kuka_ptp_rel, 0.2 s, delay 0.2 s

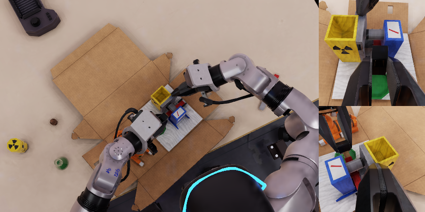R joints -48 -54 36 10 38 12 60, 306 -60 81, 11 87 -48, 99 -12 1, 0. L joints -38 46 -32 -25 -39 45 -25, 262 -1 63, 28 -79 -54, -94 -34 1, 17. Camera 123 67 918, 20 -9 -98, -41 -91 0

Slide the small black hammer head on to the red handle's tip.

R: PTP_REL {A1 0.06, A2 -0.01, A3 0.01, A4 -0.26, A5 0.04, A6 0.14, A7 -0.16}
R: GRIP(0.2)
L: PTP_REL {A1 -0.43, A2 -0.99, A3 -0.82, A4 1.05, A5 0.63, A6 -0.33, A7 0.21}
L: GRIP(0.0)
